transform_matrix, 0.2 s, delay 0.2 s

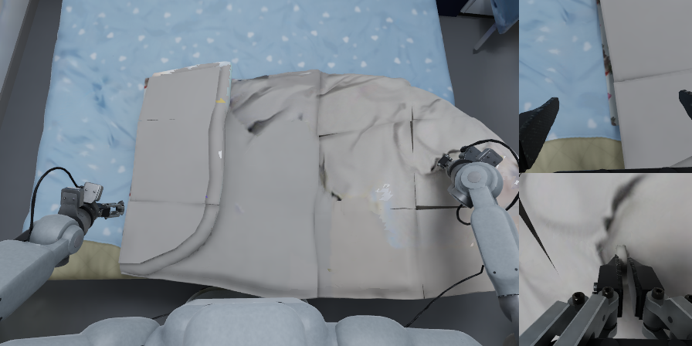R 465 -620 340, 38 -27 -89, -65 -76 -5, 10. L 356 411 340, 43 5 -90, -14 -98 -12, 96. Camera 145 -1 1367, 27 -4 -96, -1 -100 4
right matrix: 0.657 -0.653 0.378 0.465 -0.596 -0.756 -0.270 -0.620 0.461 -0.048 -0.886 0.340; gripper: 0.010
left matrix: 0.892 -0.139 0.430 0.356 -0.176 -0.983 0.047 0.411 0.416 -0.118 -0.902 0.340; gripper: 0.096

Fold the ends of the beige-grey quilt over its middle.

right matrix: 0.648 -0.640 0.413 0.474 -0.626 -0.757 -0.190 -0.558 0.434 -0.136 -0.891 0.367; gripper: 0.000
left matrix: 0.891 -0.140 0.432 0.356 -0.177 -0.983 0.047 0.412 0.418 -0.119 -0.901 0.340
